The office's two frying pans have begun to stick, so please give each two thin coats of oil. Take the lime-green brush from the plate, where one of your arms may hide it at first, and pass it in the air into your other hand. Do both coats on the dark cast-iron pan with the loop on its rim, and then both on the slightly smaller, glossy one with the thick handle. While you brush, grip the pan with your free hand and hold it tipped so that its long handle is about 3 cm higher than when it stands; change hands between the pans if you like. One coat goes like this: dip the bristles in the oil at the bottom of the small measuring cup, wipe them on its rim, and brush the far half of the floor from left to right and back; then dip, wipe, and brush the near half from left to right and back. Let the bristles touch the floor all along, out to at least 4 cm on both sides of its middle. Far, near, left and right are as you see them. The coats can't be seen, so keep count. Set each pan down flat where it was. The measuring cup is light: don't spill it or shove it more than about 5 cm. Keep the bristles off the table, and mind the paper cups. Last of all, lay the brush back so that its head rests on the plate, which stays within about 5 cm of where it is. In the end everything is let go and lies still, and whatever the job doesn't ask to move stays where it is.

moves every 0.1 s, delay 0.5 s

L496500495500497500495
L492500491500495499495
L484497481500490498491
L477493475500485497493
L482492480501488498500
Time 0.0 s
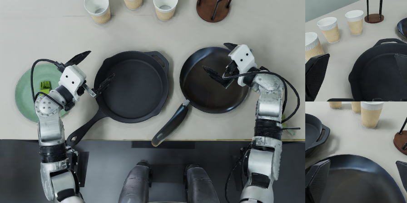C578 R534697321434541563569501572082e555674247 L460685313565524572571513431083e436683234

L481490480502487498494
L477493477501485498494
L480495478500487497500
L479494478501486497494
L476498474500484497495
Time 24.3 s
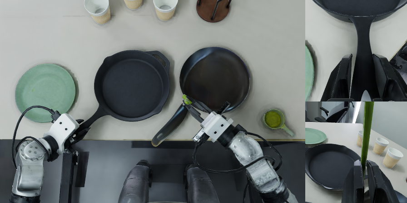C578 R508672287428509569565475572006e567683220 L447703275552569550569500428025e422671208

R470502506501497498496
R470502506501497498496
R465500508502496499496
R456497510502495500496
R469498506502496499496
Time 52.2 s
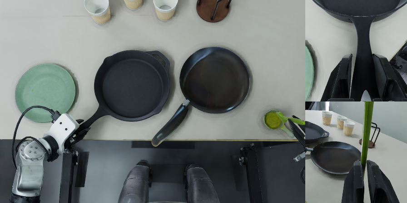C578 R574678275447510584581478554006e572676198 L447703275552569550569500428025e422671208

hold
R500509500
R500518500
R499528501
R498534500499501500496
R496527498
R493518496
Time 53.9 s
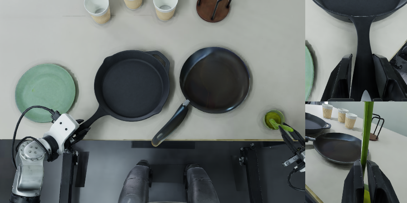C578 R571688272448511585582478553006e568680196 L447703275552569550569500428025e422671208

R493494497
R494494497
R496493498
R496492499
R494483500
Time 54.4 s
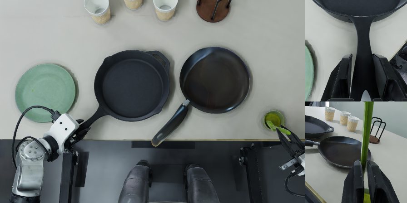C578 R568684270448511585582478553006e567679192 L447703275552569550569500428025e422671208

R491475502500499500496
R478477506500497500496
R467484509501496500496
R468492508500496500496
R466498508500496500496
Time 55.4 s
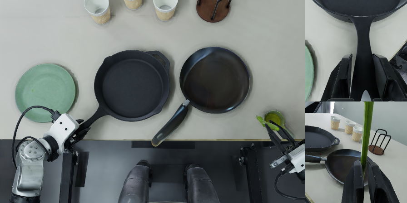C578 R556673273444510582579477556006e569675190 L447703275552569550569500428025e422671208

R458503510500495499496
R471504506500497499496
R470505506499497499496
R466503508500496499496
R458502510500495499496
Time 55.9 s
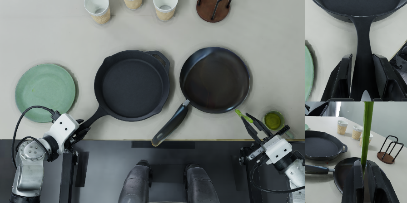C578 R541673277440509579576476560006e570677195 L447703275552569550569500428025e422671208

R471505506499497499496
R470505506499497499496
R466504508500496499496
R458501510501495499496
R470504505500497499496
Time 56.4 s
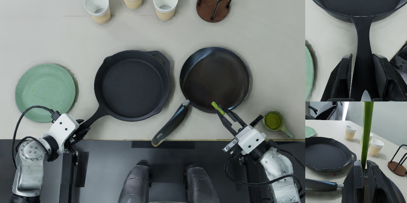C578 R527672282435508576572475565006e570680204 L447703275552569550569500428025e422671208

R470505505499497499496
R466503508500496499496
R458500510501495500496
R472505507500497499496
R470505507500497498496
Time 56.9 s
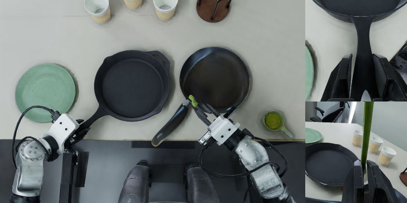C578 R513673286431509572568474569006e567683216 L447703275552569550569500428025e422671208

R466502509501496498496
R457500511501495499496
R471503507500497499496
R470503506501497499496
R465501508502496499496
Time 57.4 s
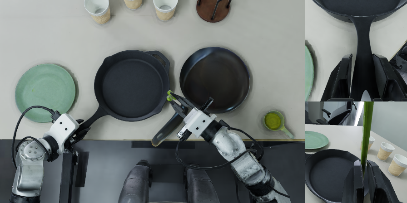C578 R500674289428510568564474572006e562685226 L447703275552569550569500428025e422671208

R456498510502495499496
R469498506502496499496
R470499506502496499496
R464497506503495499496
R456495508503494500496
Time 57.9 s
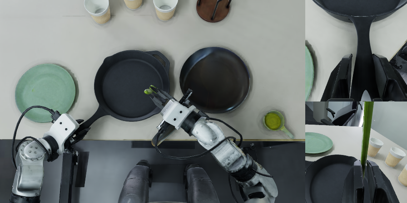C578 R486674294424510564560474576006e554685235 L447703275552569550569500428025e422671208

R467496505503496499496
R472501504503496499496
R473501502504495499496
R472500502504495500496
R475498501504495500496
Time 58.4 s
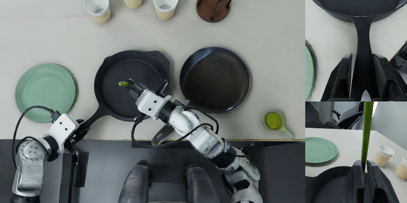C578 R472675298421511560556473579006e544684243 L447703275552569550569500428025e422671208

R478497499503496500496
R483495498504496499496
R486497496504496500496
R488498495504496500496
R488499494504496500496
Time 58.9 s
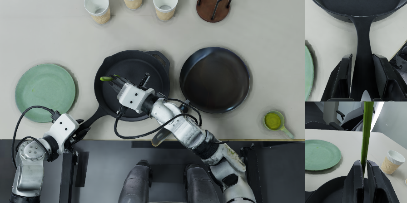C578 R464678302419511557553473581006e536682246 L447703275552569550569500428025e422671208

R488500494504496500496
R488500494503496500496
R488498494503496500496
R489495493503497500496
R490493493504497500496
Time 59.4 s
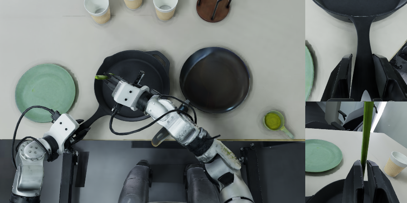C578 R461680303418512556551472581006e534681247 L447703275552569550569500428025e422671208

R490492493504497501496
R490491493504497501496
R490491494503497501496
R492493495503498500496
R495495497
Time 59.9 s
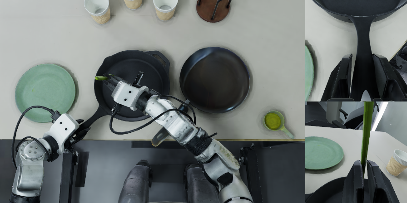C578 R461683303417512555550472582006e533681247 L447703275552569550569500428025e422671208

R497497498
R498497499
R499498499
hold
hold
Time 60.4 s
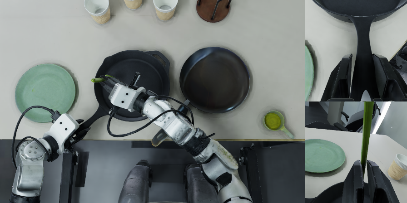C578 R459681302416510554549470582006e532681247 L447703275552569550569500428025e422671208

hold
hold
R500509500
R500516500
R501522501
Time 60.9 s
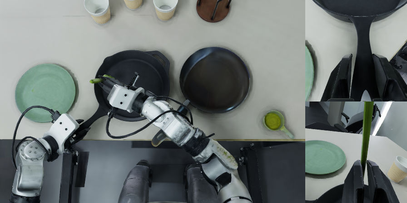C578 R458680301416509553549470582006e532681247 L447703275552569550569500428025e422671208

R502523501
R509516501499499499496
R516510500499498499496
R526506499499497498496
R534503499500496498496
R538501499500495498496
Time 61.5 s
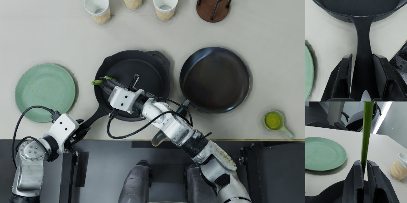C578 R458686301416509554549470582006e533682245 L447703275552569550569500428025e422671208

R539501500500495498496
R538501499500496498496
R538500499499496499496
R532500499499496499496
R527499500499497500496
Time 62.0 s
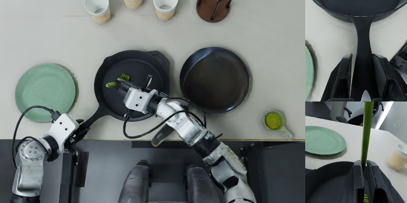C578 R469690301414514550544467584006e540684244 L447703275552569550569500428025e422671208

R508498500
R493498501499502502496
R477497502499504503496
R468498502500505503496
R465498503500505502496
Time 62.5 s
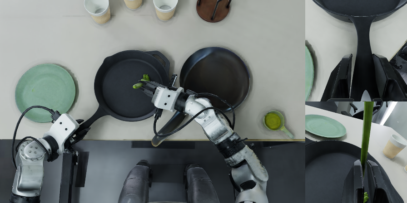C578 R484691300412517544536465587006e549683242 L447703275552569550569500428025e422671208

R465500504499506502496
R466502504498506501496
R466503504498506501496
R472504504499505500496
R478505503499504500496
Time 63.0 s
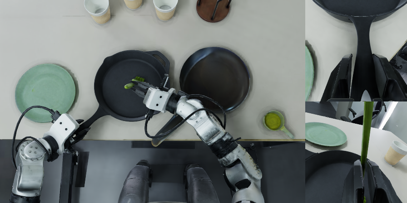C578 R473688300412511547541468585006e544683243 L447703275552569550569500428025e422671208

R490497504500504500496
R497487503500503500496
R506472501499504499496
R511458500499505500496
R522465496498506501496
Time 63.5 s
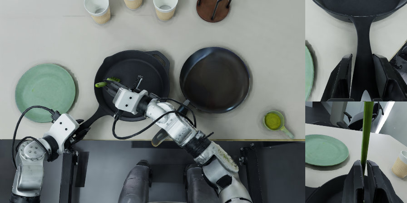C578 R458687301415510552548470583006e533683245 L447703275552569550569500428025e422671208

R533479494498506501496
R532489493499504501496
R533495493499504501496
R536498492499504501496
R540500491499504501496
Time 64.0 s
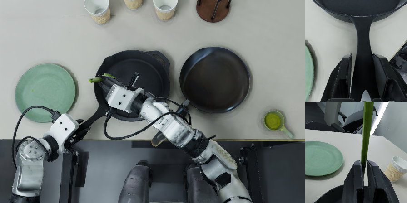C578 R460675301419509558553469579006e534682246 L447703275552569550569500428025e422671208

R529499494499503501496
R528499493499503501496
R534501493499503501496
R541502491499504501496
R528499494e515505482
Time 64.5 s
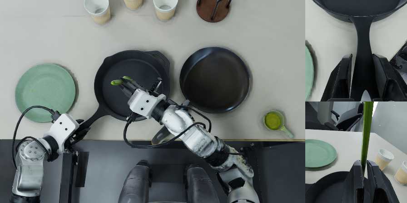C578 R476673297423510563559471576006e544684242 L447703275552569550569500428025e422671208

R527497493500502502496
R534499494500504501496
R542502492500505500496
R528498494
R528497494500502501496
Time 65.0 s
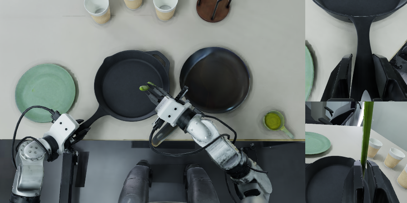C578 R490674294426511567562472573006e554686234 L447703275552569550569500428025e422671208

R534499493500502501496
R542502491499504500496
R529499494
R529498493500503501496
R534500492500503501496
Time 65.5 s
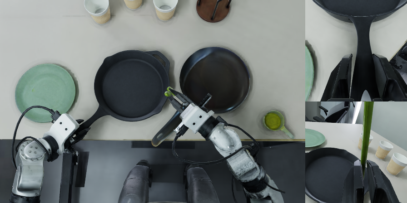C578 R503674291429509570566473570006e561687224 L447703275552569550569500428025e422671208

R542502491499504500496
R530499495
R532500495500503500496
R536502493499504501496
R544504492499505501496
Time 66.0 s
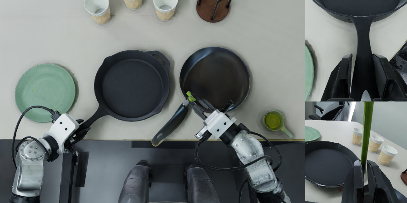C578 R518675287433510574570475567006e566685214 L447703275552569550569500428025e422671208

R532501495499503500496
R533501494499503500496
R537502492499504500496
R545503491499505500496
R533501494499504500496
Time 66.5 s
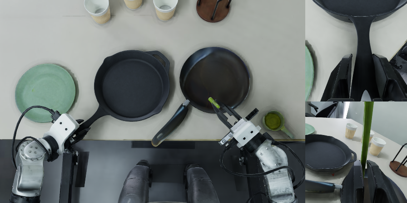C578 R532676284436510576573476564006e568682205 L447703275552569550569500428025e422671208

R534501493499504501496
R538502491498504500496
R546503490498505500496
R534502493499504500496
R532501493499504500496
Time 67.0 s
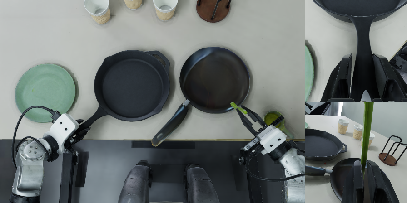C578 R546676281440509579576476560006e569680199 L447703275552569550569500428025e422671208

R531501492499504500496
R532502492498504500496
R528501493499503500496
R524501494499503500496
R519500495
